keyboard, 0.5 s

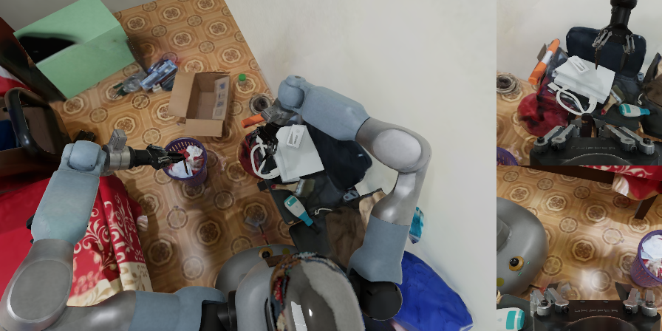R 32 929 390, -36 87 -32, -64 2 77, 77. L -229 833 338, 69 66 28, 55 -23 -80, 17. Camera 1230, 0 94 34, 100 0 0

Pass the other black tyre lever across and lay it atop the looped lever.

R> d38 f33 w27 i8 q6 l5 L> a37 f32 w7 k4 q1 j9 x6
